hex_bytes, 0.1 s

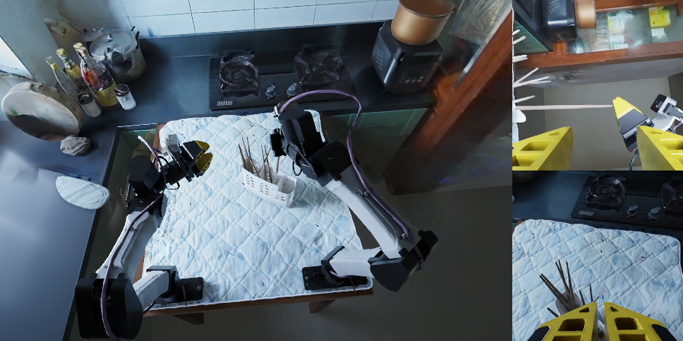R 51 581 512, -25 50 83, 96 -1 29, 4. L -155 617 476, 81 -5 59, -1 -100 -7, 44. Camera 958, -2 83 55, 100 3 0

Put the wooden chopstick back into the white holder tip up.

7607F986E81181F808FFF800800800800800800879
